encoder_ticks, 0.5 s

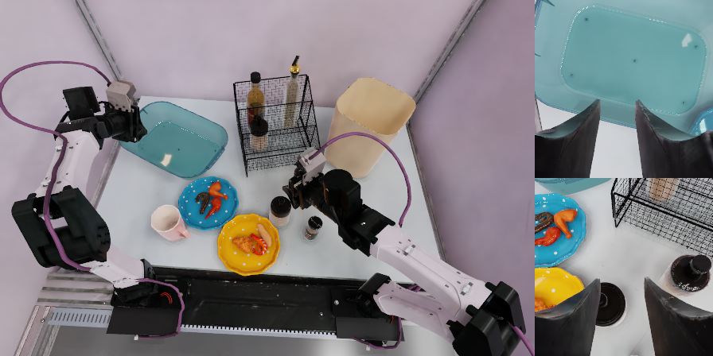R joints 40 60 40 0 0 0, 267 -72 205, 72 61 -34, 65 -76 -1, 39. L joints 19 93 78 -28 25 21, 431 386 206, 78 -20 -59, -24 -97 1, 31. Camera -114 -8 864, 51 0 -86, 4 -100 2
2508,2731,2504,2043,2053,2049,39,2261,3105,2939,1731,2337,2283,31

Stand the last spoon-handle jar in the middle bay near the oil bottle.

2539,2659,2446,1993,2044,2041,40,2261,3105,2939,1731,2337,2283,29
